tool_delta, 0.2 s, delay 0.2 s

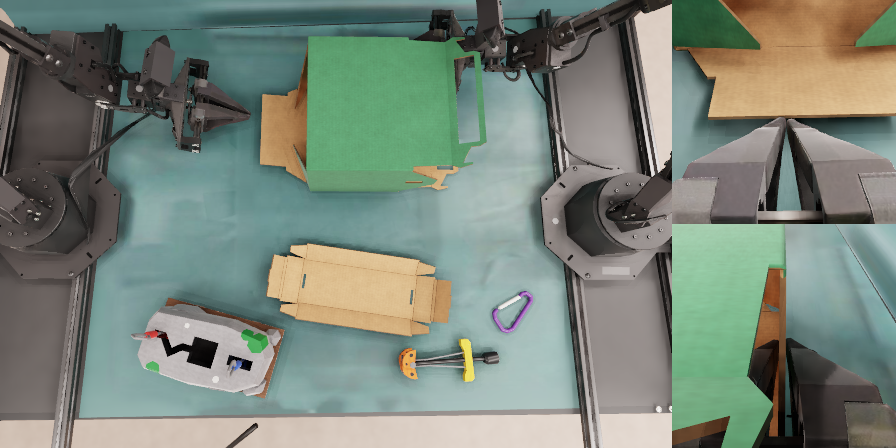R 121 609 415, -100 9 0, 0 -2 100, 2. L -153 640 323, 95 32 -2, -2 0 -100, 0. Camera 681, 2 98 19, 100 -2 0

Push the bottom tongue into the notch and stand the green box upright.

R500500500500500500498 L478474502499493498500
